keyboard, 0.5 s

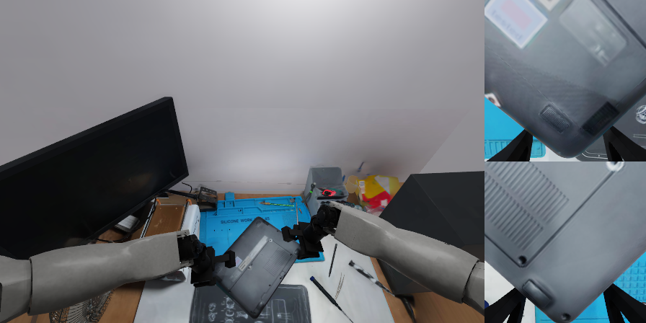R 213 823 384, -32 95 -3, -9 0 100, 67. L -88 825 294, 26 97 2, 8 0 -100, 61. Base. Camera 875, 1 71 71, 100 -2 0

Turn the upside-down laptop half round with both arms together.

R> d3 f7 s35 e13 j2 x6 L> a4 f4 w42 e14 j3 x6
